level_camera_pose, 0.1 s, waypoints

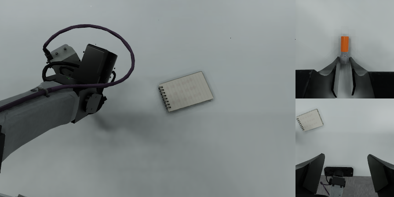R 276 392 281, 0 88 47, 100 0 0, 87. L -176 684 300, -36 79 50, 82 1 57, 18. Camera 702, -2 91 41, 100 2 0
R569598320500588547600500500087 L456671325464579550582501557018

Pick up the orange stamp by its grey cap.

R566599323493588546600504508047 L457665326464579550582501557000
